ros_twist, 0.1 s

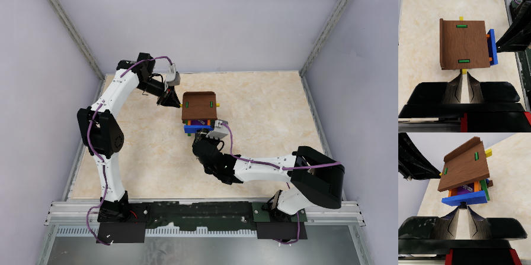R 277 -2 152, 96 15 -25, 2 -89 -46, 21. L 402 86 188, -8 -85 -52, -100 5 7, 10. Camera -108 -19 862, 48 3 -88, 0 -100 -3

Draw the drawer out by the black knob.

right_twist: {linear: {x: 0.002, y: -0.003, z: -0.001}, angular: {x: 0.02, y: 0.07, z: 0.12}}
right_gripper: {position: 0.008}
left_twist: {linear: {x: 0.000, y: 0.000, z: 0.000}, angular: {x: 0.00, y: 0.00, z: 0.00}}
left_gripper: {position: 0.000}
